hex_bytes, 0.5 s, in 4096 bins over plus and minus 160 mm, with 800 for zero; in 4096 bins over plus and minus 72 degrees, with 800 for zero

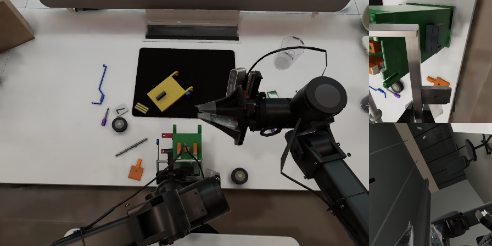R 39 399 170, -100 -1 0, -1 91 -42, 17. L -31 563 73, -6 89 44, 4 44 -90, 7. Camera 756, 0 94 35, 100 0 0

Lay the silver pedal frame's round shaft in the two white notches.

800800800800800800CA49227D093B8CD79A822FFF
